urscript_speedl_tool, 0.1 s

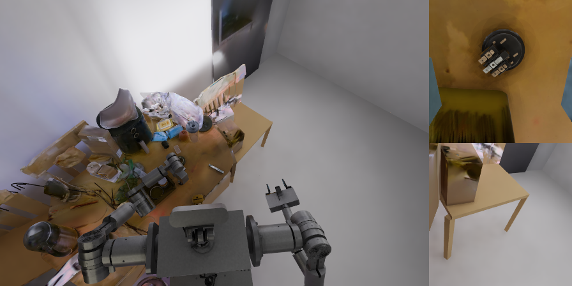R 337 1174 426, -9 38 92, 93 -30 21, 82. L -227 1260 501, 0 100 -1, 73 0 -68, 66. Camera 1335, -1 86 51, 100 1 0

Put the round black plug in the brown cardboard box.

speedl(in_tool([0.000, 0.000, 0.000, 0.00, 0.00, 0.00]), a=5) # right
rq_move(0) # right
speedl(in_tool([0.004, 0.014, 0.140, 0.00, -0.04, 0.00]), a=5) # left
rq_move(67) # left
